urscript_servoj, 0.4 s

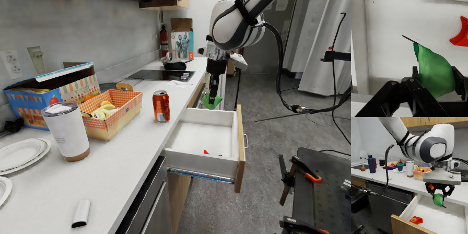R joints -29 9 13 -127 -2 141 -39, 547 -158 263, 9 -1 -100, -39 92 -4, 47. Camera 285 493 546, 50 -73 -46, -83 -55 -4
servoj([-0.5055, 0.1540, 0.2190, -2.2108, -0.0296, 2.4531, -0.6732])
rq_move(118)

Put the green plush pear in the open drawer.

servoj([-0.4798, 0.3045, 0.1723, -2.2521, -0.1174, 2.6344, -0.5133])
rq_move(234)
